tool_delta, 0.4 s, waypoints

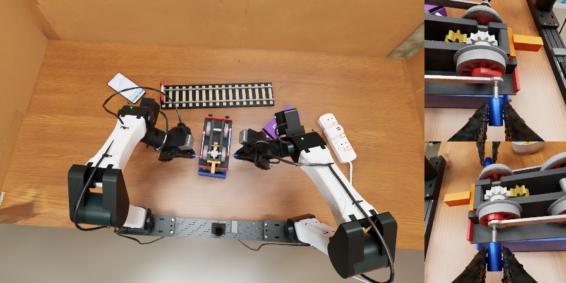R 93 737 195, -79 61 0, 13 17 98, 11. L -67 755 203, 76 61 -22, -14 -17 -97, 11. Camera 901, 1 95 31, 100 -1 0

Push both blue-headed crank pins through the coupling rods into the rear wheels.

R500499503499500500489 L501500503500500499489
